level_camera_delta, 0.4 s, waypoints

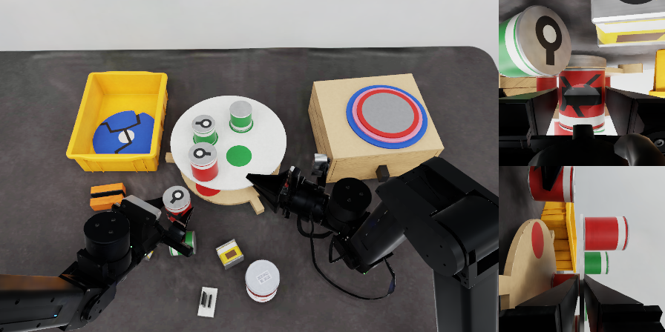R 1 635 351, -89 0 45, 2 -100 4, 4. L -141 674 314, 46 41 79, -86 -1 51, 49. Camera 734, -1 86 51, 100 1 0

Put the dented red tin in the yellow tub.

R500500500500500500496 L436411559487490511456
